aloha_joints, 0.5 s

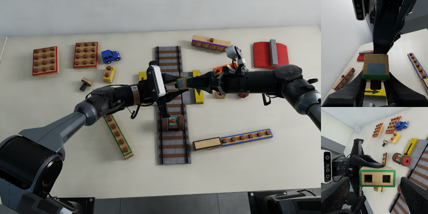R joints 6 91 -58 78 63 -52, 322 -76 253, 24 90 -37, 44 -44 -78, 87. L joints -25 101 -56 68 -50 -26, 330 -36 231, 30 -93 -20, -90 -21 -37, 31. Camera -25 34 827, 43 -1 -90, -3 -100 0
[-0.443, 1.769, -0.975, 1.191, -0.869, -0.450, 0.31, 0.105, 1.585, -1.016, 1.353, 1.104, -0.904, 0.87]

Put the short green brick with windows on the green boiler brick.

[-0.443, 1.769, -0.975, 1.191, -0.869, -0.450, 0.00, 0.045, 1.552, -1.002, 1.310, 1.152, -0.884, 0.88]
